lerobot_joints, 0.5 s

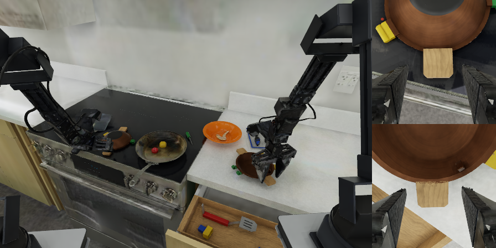R joints -1 30 36 0 21 -20, 317 -304 41, 2 -1 -100, 30 -95 1, 59. L joints 3 45 18 43 -19 -27, 517 289 33, 64 -17 -75, -23 -97 3, 58. Camera -186 16 596, 84 -6 -54, -8 -100 0
{"right_j1.pos": -0.8, "right_j2.pos": 29.8, "right_j3.pos": 35.9, "right_j4.pos": -0.3, "right_j5.pos": 21.1, "right_j6.pos": -19.6, "right_grip.pos": 90, "left_j1.pos": 3.3, "left_j2.pos": 44.6, "left_j3.pos": 17.7, "left_j4.pos": 42.6, "left_j5.pos": -18.5, "left_j6.pos": -27.3, "left_grip.pos": 88}

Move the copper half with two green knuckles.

{"right_j1.pos": -0.7, "right_j2.pos": 31.6, "right_j3.pos": 36.1, "right_j4.pos": -0.4, "right_j5.pos": 20.2, "right_j6.pos": -19.7, "right_grip.pos": 91, "left_j1.pos": 2.9, "left_j2.pos": 46.5, "left_j3.pos": 16.6, "left_j4.pos": 40.9, "left_j5.pos": -18.1, "left_j6.pos": -26.3, "left_grip.pos": 88}
